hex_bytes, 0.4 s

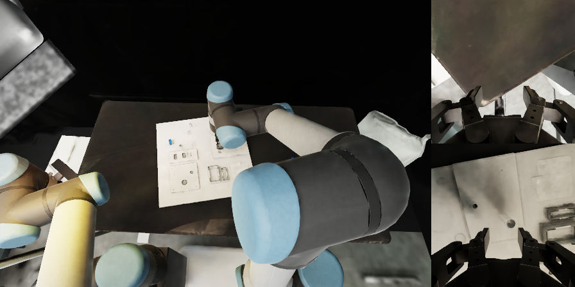R 5 811 468, 0 100 0, -1 0 -100, 40. L -464 752 203, 0 100 0, 80 0 -59, 58. Camera 894, -1 87 49, 100 2 0

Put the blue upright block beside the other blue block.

27870A81D80080080085C800800800800800800529
